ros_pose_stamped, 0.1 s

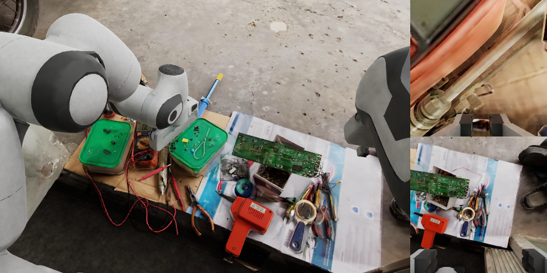R 323 -399 370, -1 3 -100, -3 -100 -3, 78. L 511 80 20, -16 2 -99, 86 -48 -15, 15. Camera 6 -100 840, 54 8 -83, 15 -99 0
right_pose: {position: {x: 0.3234, y: -0.3993, z: 0.3703}, orientation: {x: -1.000, y: 0.014, z: 0.004, w: 0.013}}
right_gripper: {position: 0.0780}
left_pose: {position: {x: 0.5113, y: 0.0801, z: 0.0204}, orientation: {x: -0.859, y: -0.506, z: 0.067, w: 0.049}}
left_gripper: {position: 0.0152}

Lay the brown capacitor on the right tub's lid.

left_pose: {position: {x: 0.5094, y: 0.0798, z: 0.0742}, orientation: {x: -0.858, y: -0.506, z: 0.069, w: 0.051}}
left_gripper: {position: 0.0116}
